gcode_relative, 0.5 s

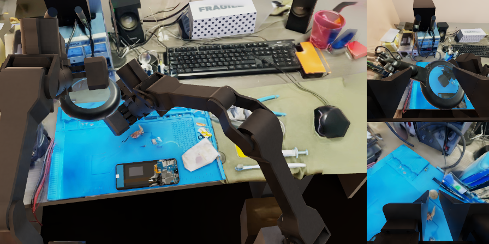R 431 115 49, 47 38 -80, 63 -78 0, 17. L 343 221 302, 75 -1 -66, 1 -100 2, 86. Camera -223 53 859, 59 -8 -80, -14 -99 0

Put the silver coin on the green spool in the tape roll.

T1 G91 G1 X1.5 Y-5.8 Z2.5 A0.0 B0.0 C-0.2 S0.0
